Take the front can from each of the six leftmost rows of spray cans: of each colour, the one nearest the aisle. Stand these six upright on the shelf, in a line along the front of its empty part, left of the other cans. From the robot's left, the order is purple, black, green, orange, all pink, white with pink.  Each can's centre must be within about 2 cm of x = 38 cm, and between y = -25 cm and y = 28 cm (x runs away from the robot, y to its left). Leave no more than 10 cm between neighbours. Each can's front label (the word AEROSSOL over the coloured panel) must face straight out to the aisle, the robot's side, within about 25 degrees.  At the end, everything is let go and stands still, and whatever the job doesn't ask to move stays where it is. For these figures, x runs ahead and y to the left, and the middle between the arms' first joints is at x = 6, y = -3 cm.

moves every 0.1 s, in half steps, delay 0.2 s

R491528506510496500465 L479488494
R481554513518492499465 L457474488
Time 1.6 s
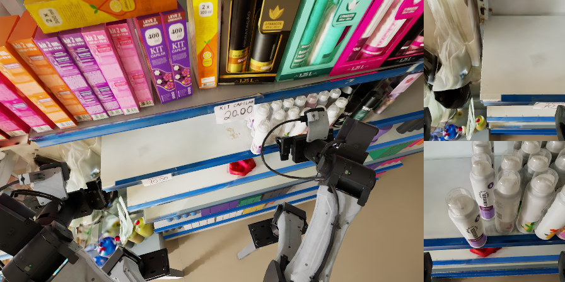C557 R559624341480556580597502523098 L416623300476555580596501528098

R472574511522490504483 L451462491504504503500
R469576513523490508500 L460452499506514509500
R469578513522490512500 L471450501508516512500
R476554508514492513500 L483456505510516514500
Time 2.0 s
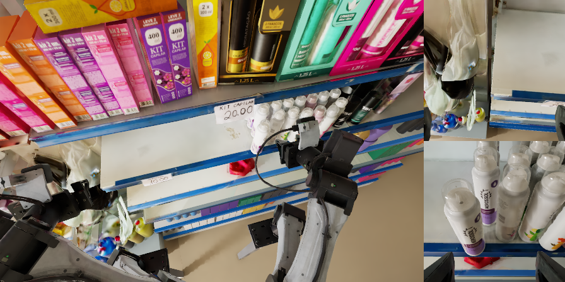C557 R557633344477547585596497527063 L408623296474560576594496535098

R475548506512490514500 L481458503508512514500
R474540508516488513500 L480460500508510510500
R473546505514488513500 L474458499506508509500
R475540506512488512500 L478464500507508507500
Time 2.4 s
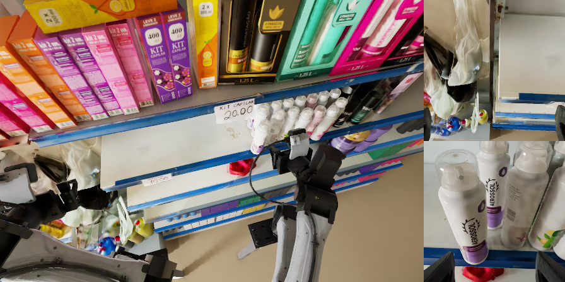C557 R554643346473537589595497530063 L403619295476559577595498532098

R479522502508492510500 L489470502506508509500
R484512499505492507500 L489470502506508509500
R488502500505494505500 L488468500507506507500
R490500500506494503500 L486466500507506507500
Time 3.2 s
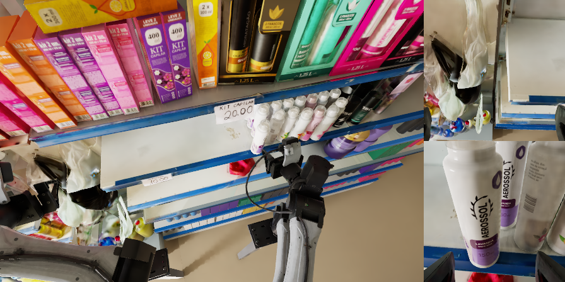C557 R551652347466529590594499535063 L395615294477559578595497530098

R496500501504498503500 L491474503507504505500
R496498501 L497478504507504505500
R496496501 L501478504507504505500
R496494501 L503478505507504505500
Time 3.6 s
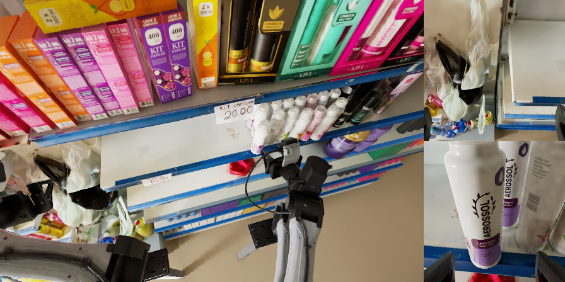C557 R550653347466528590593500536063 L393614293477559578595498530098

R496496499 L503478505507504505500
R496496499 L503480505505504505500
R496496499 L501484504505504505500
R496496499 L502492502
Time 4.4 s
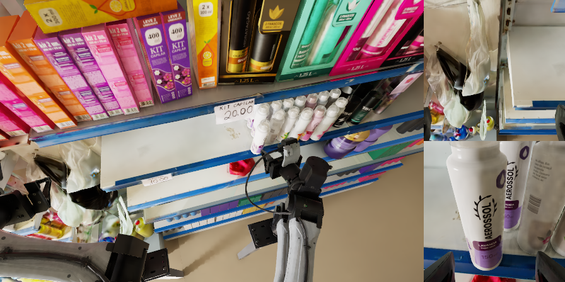C557 R550652347465527590593500536063 L394611294477555580596500528098

hold
R490500512502492500500
R479500525502486500500
R474508534496484501500
R476516532491486503500
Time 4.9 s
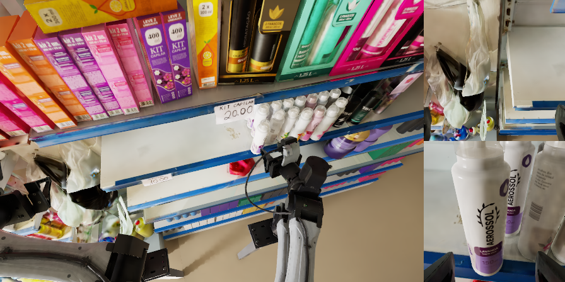C557 R549650348463524590592498539063 L394611294477555580596500528098

R483516529492490501500
R493512519494496501500
R495510517494496499500
R497504518
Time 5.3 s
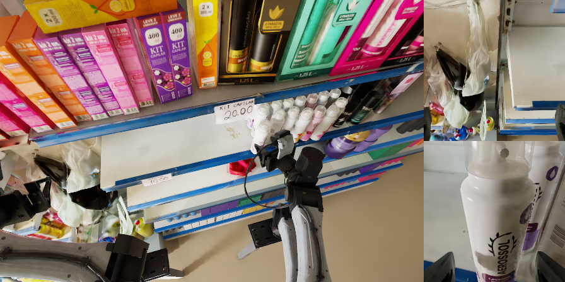C557 R544651353454524585588499547063 L394611294477555580596500528098

R495504519496496499500
R495498515
R495496517500498498500
R495492517502496498500
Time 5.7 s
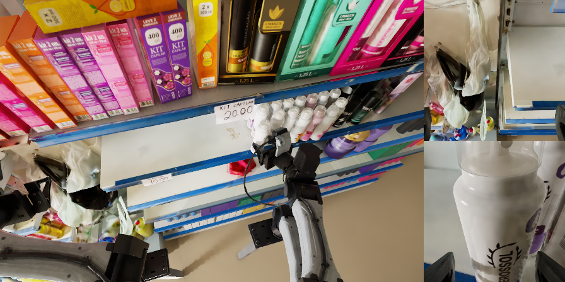C557 R543653356451526583587501550063 L394611294477555580596500528098

R497494518
R500494512
R501490508
R503488507
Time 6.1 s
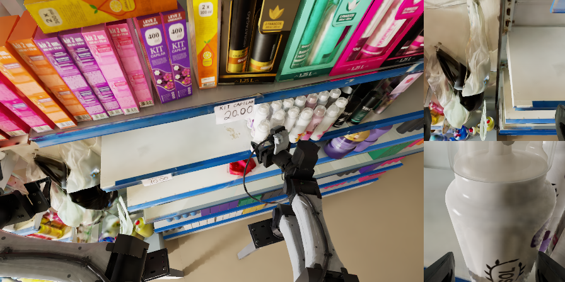C557 R541653358449526582585501552063 L394611294477555580596500528098

R503488507
R503488507
R503488507
R503486507
R503486505
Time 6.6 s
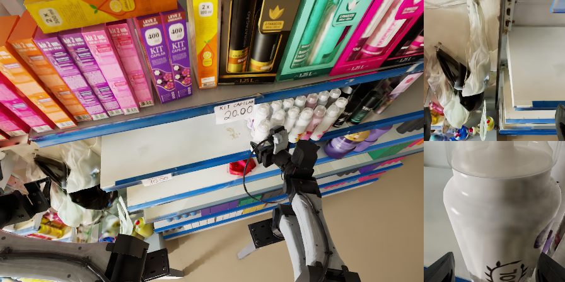C557 R541654358449527582585501552063 L394611294477555580596500528098

R503490505
R502496502
hold
hold
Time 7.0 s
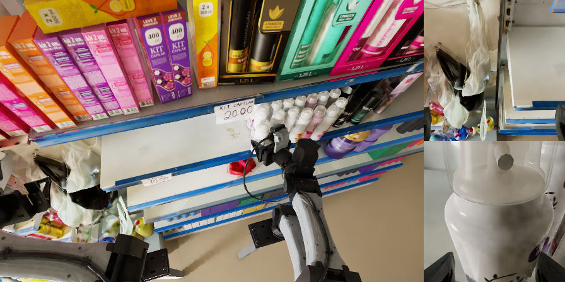C557 R541652358450526582585500552063 L394611294477555580596500528098

hold
hold
hold
R500500500500500500460
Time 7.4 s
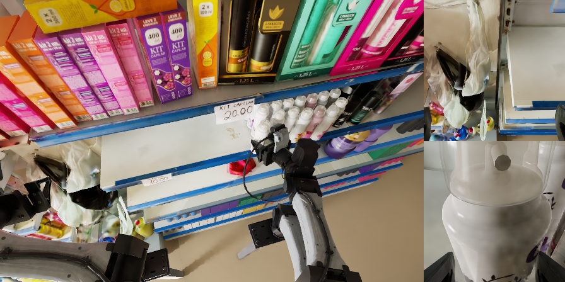C557 R542652359450526583586500552063 L394611294477555580596500528098

R500500500500500500460
R500500500500498500460
R500500500500500500460
R500500500500500500460
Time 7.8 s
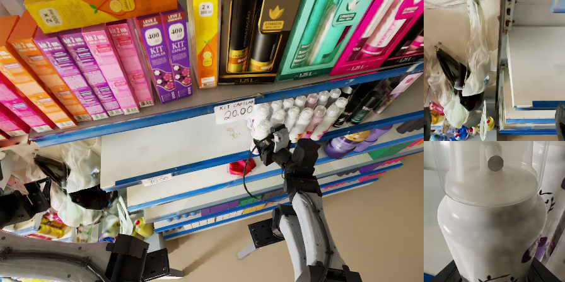C557 R542652359450526583586500551043 L394611294477555580596500528098

R500494500
R500488500
R500482500
R500474500
R500476500
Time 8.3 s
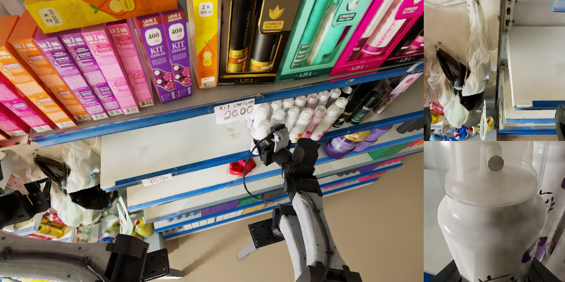C557 R542652359450527583586501551043 L394612294477555580596500528098

R500480500
R500486500
R500488500
R500486500
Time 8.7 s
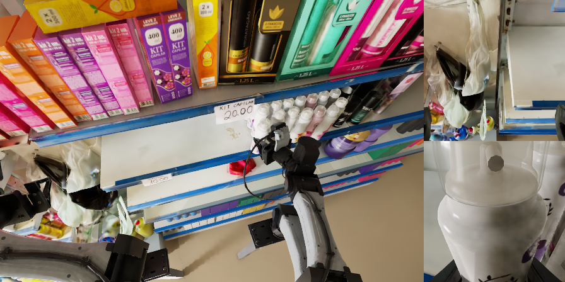C557 R542650359450527582586501551043 L394612294477555580596500528098

R500486500
R500490500
R500494500
hold
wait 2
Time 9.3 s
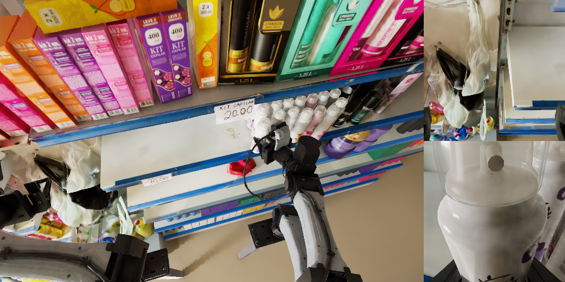C557 R542649359450527583586501551043 L394612294477555580596500528098

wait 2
R488500500
R476500498
R460500497
R451502500498508502490
R441504500498512502490
R441506502498520502490
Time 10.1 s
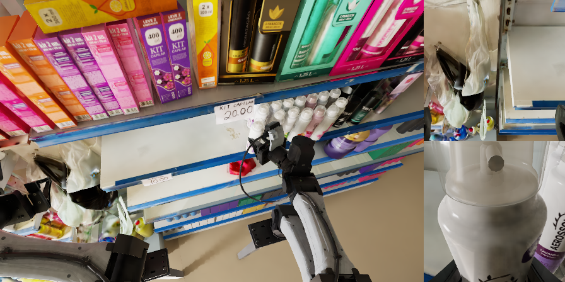C557 R535649357447527580583499555043 L394612294477555580596500528098

R464508508498524502490
R470512511496528501490
R464514510496528501490
R470508507498524502490
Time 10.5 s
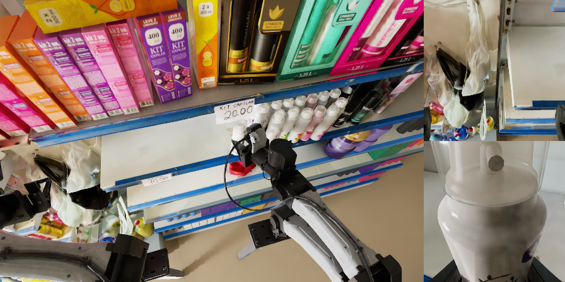C557 R521648355445526579582499557043 L394612294477555580596500528098

R470500507500528502490
R458496507502528502490
R460488505503524505490
R463494504501528504490
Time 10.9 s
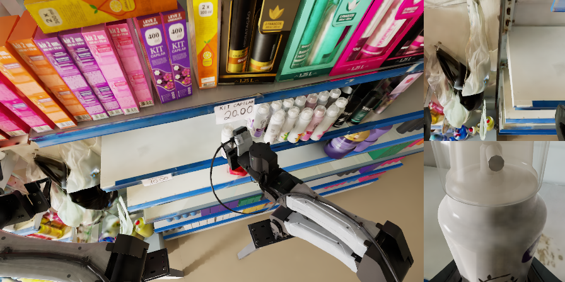C557 R511651353449529581584498554043 L394612294477555580596500528098

R455496500501528504490
R442494496503528505490
R471494503503526505490
R471494503503526505490
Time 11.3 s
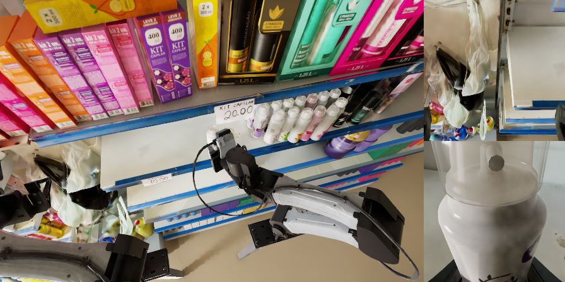C557 R499651351453529583587497549043 L394612294477555580596500528098

R459492501503526505490
R436494493503524505490
R464496498503522507490
R466496498503522507490
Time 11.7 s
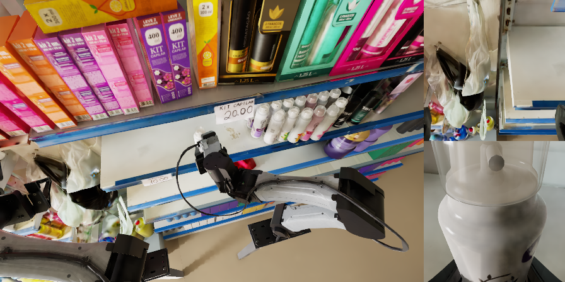C557 R488650349459529587590496543044 L394612294477555580596500528098

R456492496503524507490
R435494491501522504490
R462500495502520502490
R464500498503522505490
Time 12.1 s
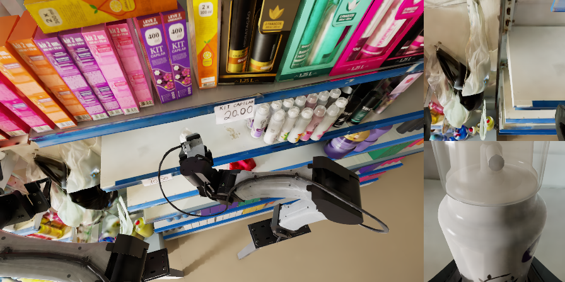C557 R478649347464528589592497538044 L394612294477555580596500528098

R454500496504522503490
R435500491504522503490
R461502493503518505490
R460498495503518507490
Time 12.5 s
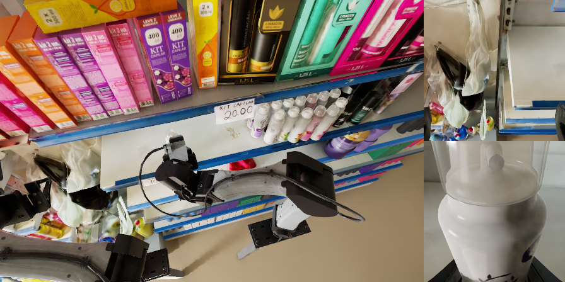C557 R467649345470529591594496533044 L394612294477555580596500528098

R454498496504520503490
R433498490505518505490
R455504492505516505490
R456504494505516505490
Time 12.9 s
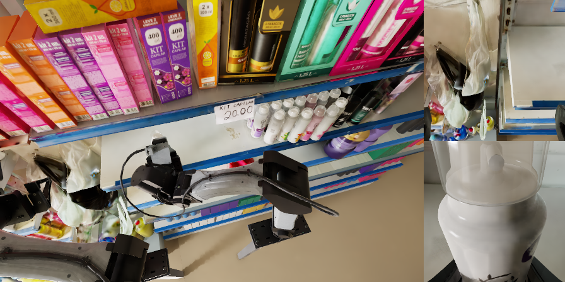C557 R454648343475529592596496527044 L394612294477555580596500528098

R448502495506518503490
R437500491505516505490
R463506493505514505490
R472506497505514505490
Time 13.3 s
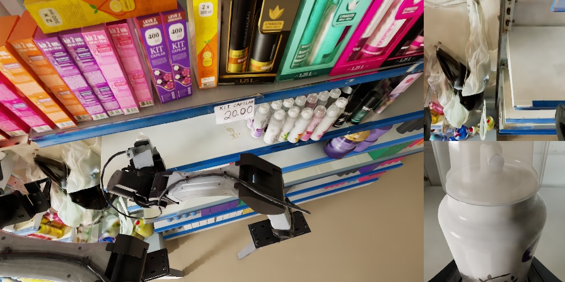C557 R445648341478530593597496524044 L394612294477555580596500528098

R476506500508514503490
R470508499507512505490
R476514496506510501490
R482512497506510499490
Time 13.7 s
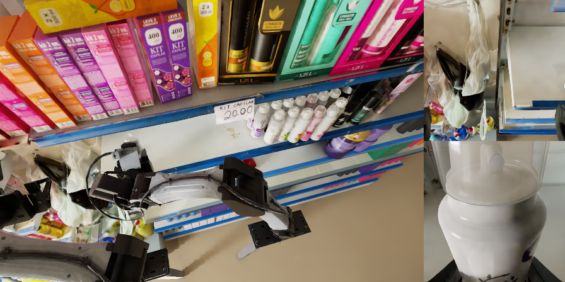C557 R437648340480530593598498521044 L394612294477555580596500528098

R486510500508510501490
R496508501508510501490
R504516503509508497490
R508520503507508497490
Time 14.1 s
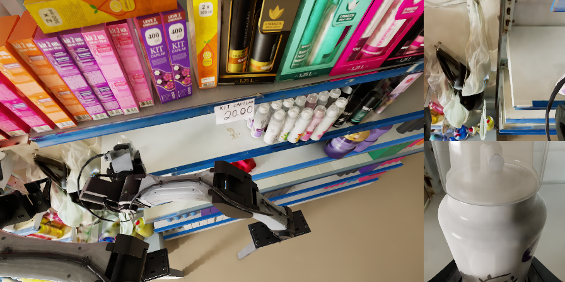C557 R432648339481530594598499520044 L394612294477555580596500528098

R510526504507508497490
R510532504507508495490
R510532504507506495490
R510528504507506495490
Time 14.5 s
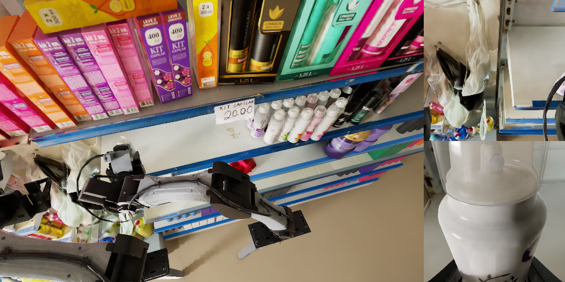C557 R432649338481530594598500519044 L394612294477555580596500528098

R513528504508506491490
R516530503508506489490
R518530503508506489490
R518530503506506487490
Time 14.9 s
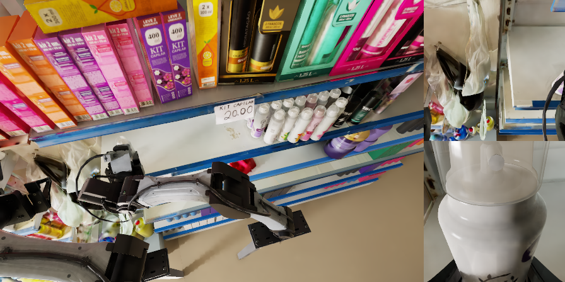C557 R431649339481529594598503519044 L394612294477555580596500528098

R514524502506506489490
R508514501503504494490
R506508501
R504504501
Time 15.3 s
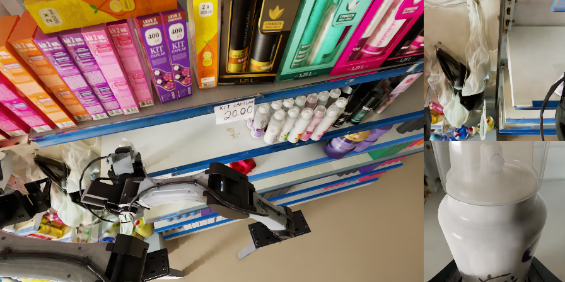C557 R433652339484527595599499517044 L394612294477555580596500528098

R502504500
R500504500
hold
hold
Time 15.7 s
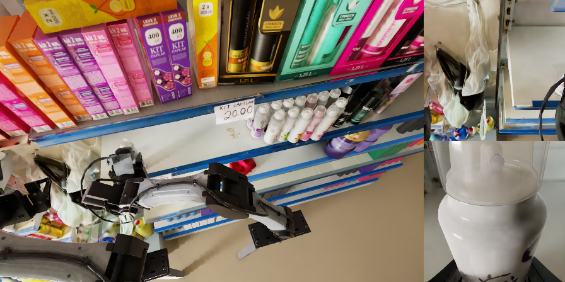C557 R433652339485526595599498516044 L394612294477555580596500528098

hold
hold
hold
hold
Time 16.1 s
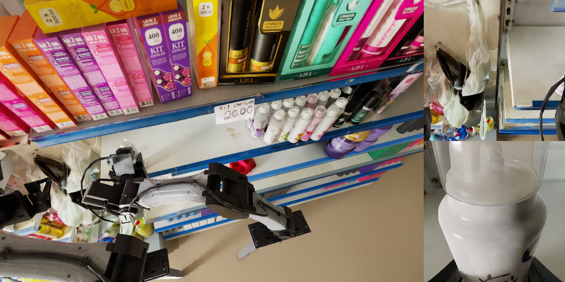C557 R433652339485526595599498516044 L394612294477555580596500528098

hold
hold
R498502500500498498520
R498502500500498500520
R500504500500498500517
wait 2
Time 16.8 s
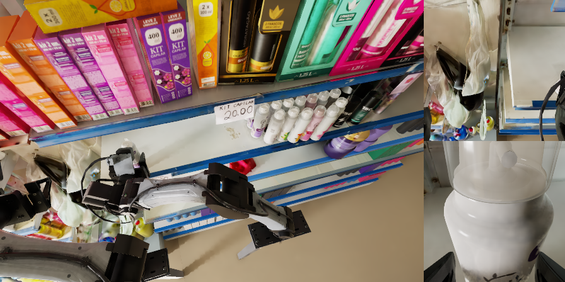C557 R433653339485526595599498516062 L394612294477555580596500528098

R500494500
R503494484500496500500
R506494468500494500500
R510488441500488502500
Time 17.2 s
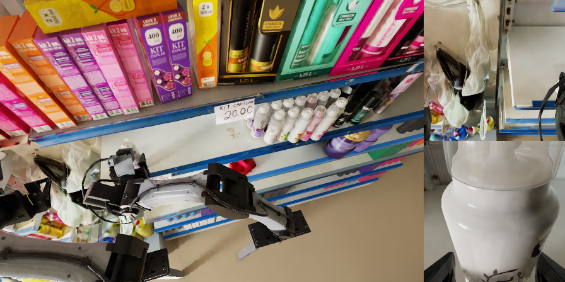C557 R433654339485527595599497517062 L394612294477555580596500528098

R516476424499484506500
R542464436498486510500
R566456459498490514500
R581456478498494514500
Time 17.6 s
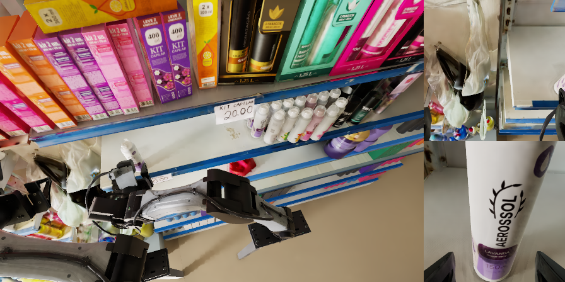C557 R435658329479528594597491524062 L394612294477555580596500528098

R557462490498498512500
R555470500498500512500
R566478508498502510500
R582478517498502510500
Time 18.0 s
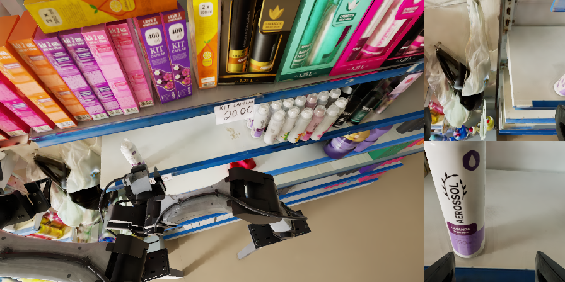C557 R446655326475528593596493528062 L394612294477555580596500528098

R558470514498502512500
R558472518498504510500
R568478526497506506500
R584482533497508506500
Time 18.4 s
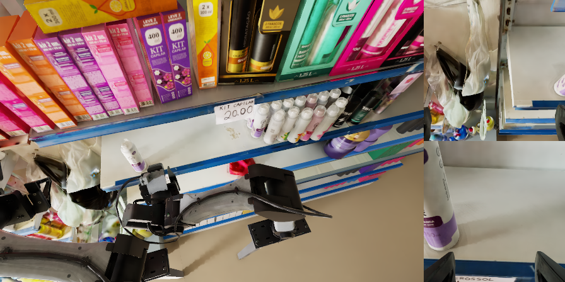C557 R458654326474528592596495528062 L394612294477555580596500528098

R562478527499506508500
R562480527499506508500
R568486528499506506500
R583486535499508504500
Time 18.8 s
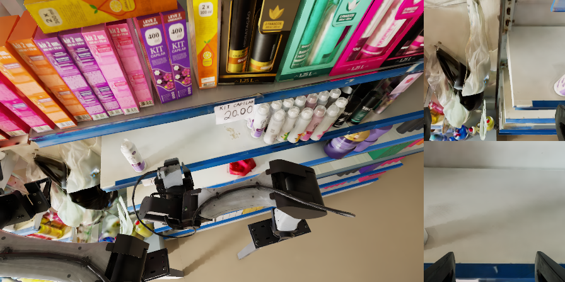C557 R469653330476529593597496526062 L394612294477555580596500528098

R560482527499506506500
R561484525499506504500
R568488528499508504500
R582490533499510504500
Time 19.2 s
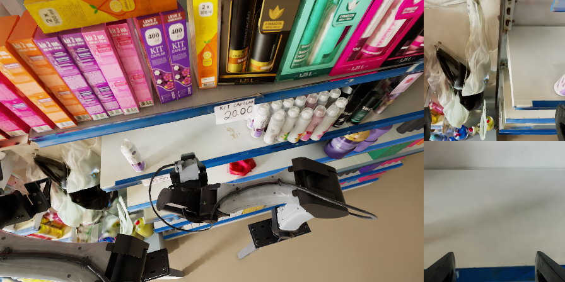C557 R480653334479530593597497523062 L394612294477555580596500528098

R559486525499506504500
R557488522499506504500
R565492526500506502500
R582494531500510502500
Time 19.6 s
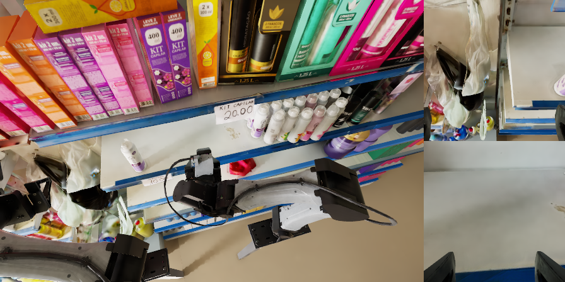C557 R491652338483530594598497519062 L394612294477555580596500528098

R557492522500506502500
R557492522500506502500
R565496524500506502500
R580496528500510502500
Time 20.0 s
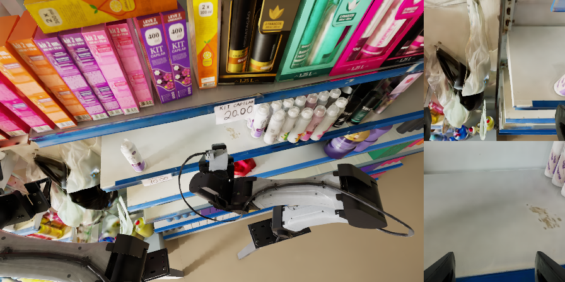C557 R502652342487530595599498514062 L394612294477555580596500528098

R556494518
R554498518500506500500
R564502519500506500500
R581500524500510500500
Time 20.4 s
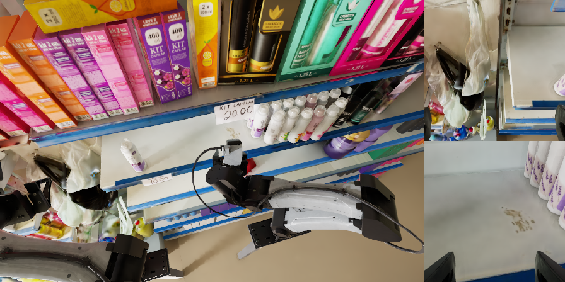C557 R513652346492530595600499509062 L394612294477555580596500528098

R558496518
R554498516500504498500
R562504517500506498500
R577502522500508498500
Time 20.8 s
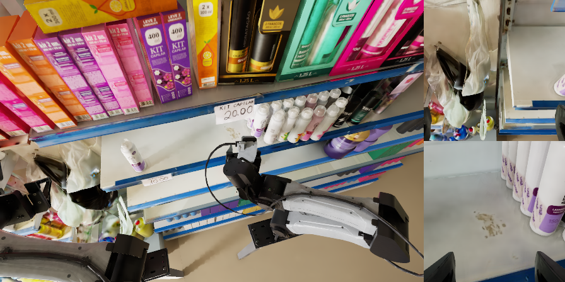C557 R525651350498529596600499503062 L394612294477555580596500528098

R552500515
R545502512500502498500
R545504512500502498500
R551504513502504500500
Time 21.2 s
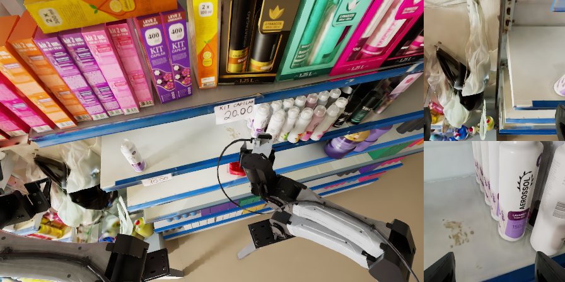C557 R538651353505528596600500495062 L394612294477555580596500528098

R541500511502502500500
R529500507
R523500506500498500500
R517500505
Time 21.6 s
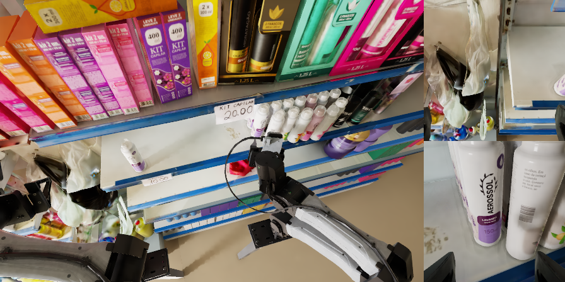C557 R547652354510527596599500490062 L394612294477555580596500528098

R513502504
R511500504502498500500
R510498504
R511498504
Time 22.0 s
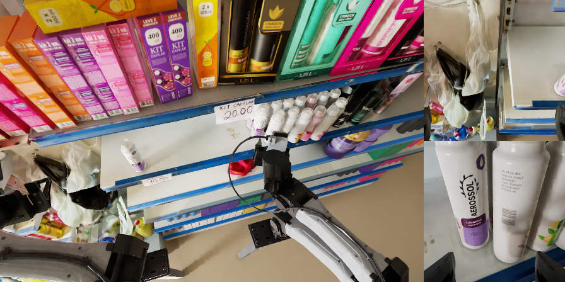C557 R551652355511527596599499488062 L394612294477555580596500528098

R513496504502500502500
R508496503
R500496500
R498496500
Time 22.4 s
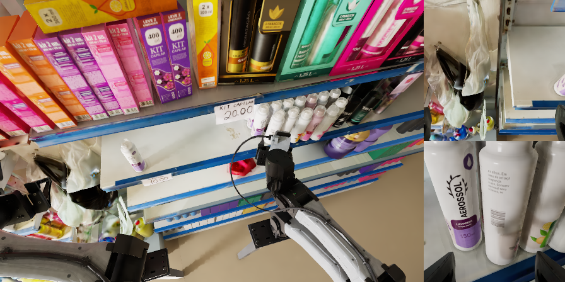C557 R553653356513527595599498487062 L394612294477555580596500528098

R500496500
R500496500
R500496500
hold
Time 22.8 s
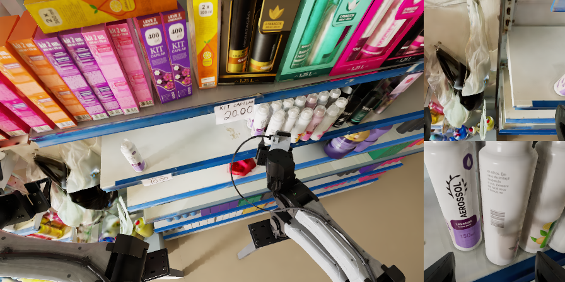C557 R553652356512527596599499488062 L394612294477555580596500528098

hold
hold
R507498519502506500489
R514498537502512500489
